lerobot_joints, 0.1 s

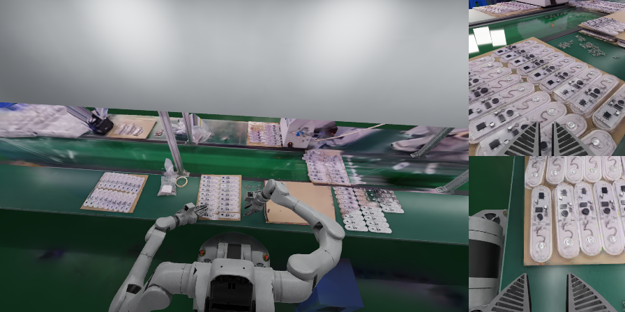R joints -15 -52 -65 -115 13 -52 65, 456 -61 73, -1 40 -91, 100 2 0, 44. L joints 100 39 -14 -123 -22 31 -38, 467 202 53, 62 -56 -54, -67 -74 0, 13. Camera -99 -4 1255, 65 3 -76, 7 -100 2
{"right_j1.pos": -15.0, "right_j2.pos": -52.4, "right_j3.pos": -65.4, "right_j4.pos": -114.7, "right_j5.pos": 13.3, "right_j6.pos": -51.5, "right_j7.pos": 65.3, "right_grip.pos": 36, "left_j1.pos": 100.4, "left_j2.pos": 39.2, "left_j3.pos": -14.4, "left_j4.pos": -122.9, "left_j5.pos": -21.6, "left_j6.pos": 31.1, "left_j7.pos": -37.7, "left_grip.pos": 11}

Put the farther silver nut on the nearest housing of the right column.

{"right_j1.pos": -15.0, "right_j2.pos": -52.4, "right_j3.pos": -65.4, "right_j4.pos": -114.7, "right_j5.pos": 13.3, "right_j6.pos": -51.5, "right_j7.pos": 65.3, "right_grip.pos": 37, "left_j1.pos": 96.9, "left_j2.pos": 38.1, "left_j3.pos": -14.4, "left_j4.pos": -120.3, "left_j5.pos": -22.1, "left_j6.pos": 33.0, "left_j7.pos": -35.8, "left_grip.pos": 12}
